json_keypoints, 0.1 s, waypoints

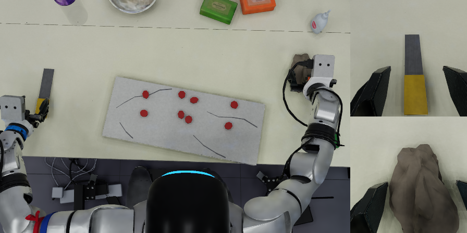R 386 -342 17, 73 -3 -69, -5 -100 -1, 78. L 294 392 61, 84 -9 -53, -10 -100 1, 58. Camera 76 23 921, 20 0 -98, 0 -100 0
{"right": {"points": [298.6, -338.4, 99.9, 388.3, -293.6, 17.9, 383.0, -391.1, 16.8]}, "left": {"points": [193.5, 402.1, 125.2, 290.7, 352.7, 61.6, 298.3, 430.7, 60.8]}}

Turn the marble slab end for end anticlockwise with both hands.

{"right": {"points": [299.3, -338.9, 102.2, 389.5, -294.2, 20.4, 383.9, -392.3, 19.7]}, "left": {"points": [193.1, 401.1, 124.9, 290.7, 352.1, 61.2, 297.5, 431.6, 60.5]}}
